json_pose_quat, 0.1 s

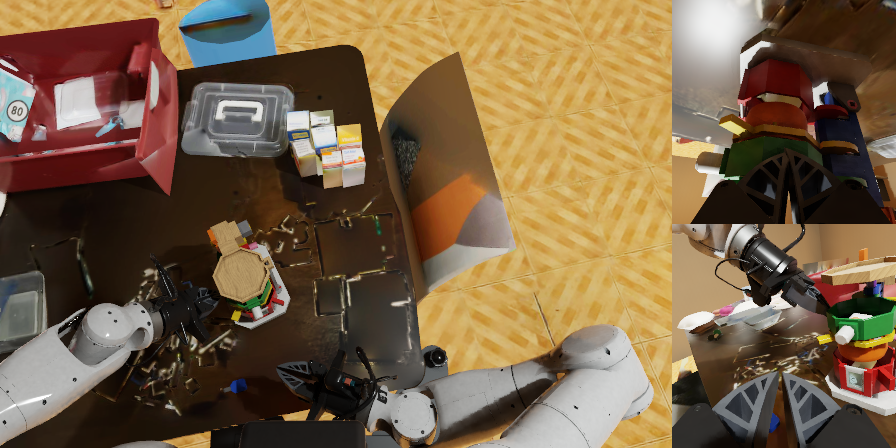R 193 70 159, 36 91 -20, 89 -40 -22, 4. L 342 212 152, 46 -53 -71, 76 65 1, 3. Camera 69 -40 1194, 38 2 -92, 1 -100 -1
{"right": {"position": [0.193, 0.070, 0.159], "rotation": [0.414, -0.684, -0.361, -0.481], "gripper": 0.004}, "left": {"position": [0.342, 0.212, 0.152], "rotation": [0.347, 0.387, 0.840, -0.157], "gripper": 0.003}}

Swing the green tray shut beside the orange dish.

{"right": {"position": [0.193, 0.069, 0.159], "rotation": [0.414, -0.684, -0.360, -0.480], "gripper": 0.003}, "left": {"position": [0.339, 0.208, 0.151], "rotation": [0.350, 0.383, 0.840, -0.158], "gripper": 0.004}}
